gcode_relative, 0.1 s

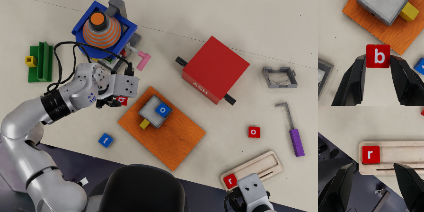R 120 -229 53, 46 34 -82, 60 -80 1, 52. L 281 120 72, 1 -34 -94, -99 -11 3, 29. Camera 85 -28 911, 23 5 -97, 21 -98 0

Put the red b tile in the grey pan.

T1 G91 G1 X0.0 Y0.0 Z0.0 A0.1 B-0.1 C-0.2 S53.0
T2 G91 G1 X2.4 Y-10.2 Z1.3 A0.4 B-0.2 C-4.0 S17.9
